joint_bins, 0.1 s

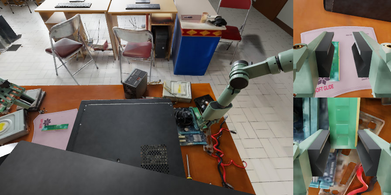R joints 6 74 -38 -86 104 43 54, 496 -225 32, -1 3 -100, 39 -92 -3, 30. L joints 5 -25 18 -106 -142 70 84, 341 581 214, 3 -67 -75, -94 -28 21, 21. Torso joints 597. Base. Head 12 52. Camera 103 12 708, 60 12 -79, 21 -98 1

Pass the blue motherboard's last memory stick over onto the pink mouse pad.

131 126 128 126 130 130 128 88 129 135 118 128 131 128 114 123 128 128 128 129 128 128
